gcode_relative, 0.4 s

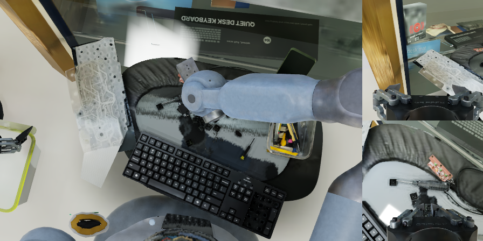R 411 28 43, 12 8 -99, 59 -80 1, 15. L 290 452 156, 75 -30 -59, -37 -93 1, 103. Camera 121 12 1233, 20 3 -98, 17 -99 0

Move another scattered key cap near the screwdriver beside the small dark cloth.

T1 G91 G1 X-3.1 Y44.2 Z-1.8 A0.0 B0.0 C0.0 S15.2
